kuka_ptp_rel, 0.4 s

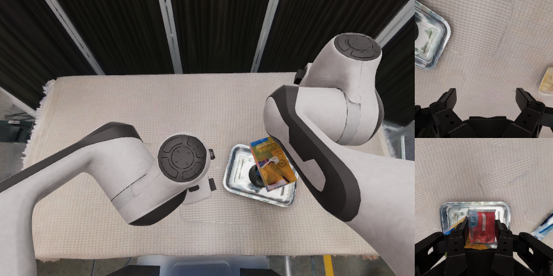R joints -9 -5 7 -132 0 128 -32, 503 -273 239, 1 -1 -100, -26 -96 1, 37. L joints -47 -14 14 -148 24 141 65, 402 22 219, 24 8 -97, -32 95 0, 85. Camera 229 -46 854, 36 2 -93, 2 -100 -1

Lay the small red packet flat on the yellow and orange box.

R: PTP_REL {A1 3.99, A2 -3.99, A3 -0.24, A4 -8.60, A5 0.70, A6 4.92, A7 -10.21}
R: GRIP(0.0)
L: GRIP(85.0)
